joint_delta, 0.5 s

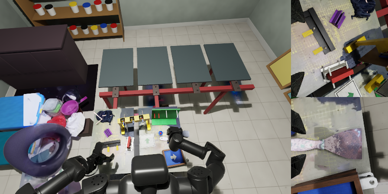R joints -31 -45 63 -118 -154 -70 -70, 348 -192 51, 1 9 -100, -99 14 0, 45. L joints -50 115 -88 -151 81 24 18, 244 303 182, 45 -21 -87, -42 -91 0, 95. Camera 66 -2 1351, 48 0 -88, -4 -100 -2

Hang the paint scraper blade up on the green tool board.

R529525491557490541545499
